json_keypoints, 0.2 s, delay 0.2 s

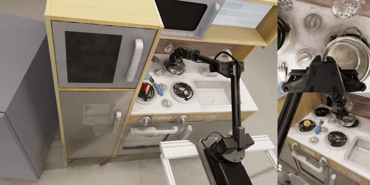R 490 41 48, 37 7 -93, 19 -98 1, 11. Camera -188 505 767, 56 -29 -78, -19 -96 22
{"arm": {"points": [445.0, 32.8, 158.9, 486.9, 55.7, 47.8, 492.8, 25.8, 48.0]}}

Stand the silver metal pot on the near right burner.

{"arm": {"points": [398.8, 33.3, 177.3, 443.7, 50.5, 66.8, 447.0, 30.8, 66.9]}}
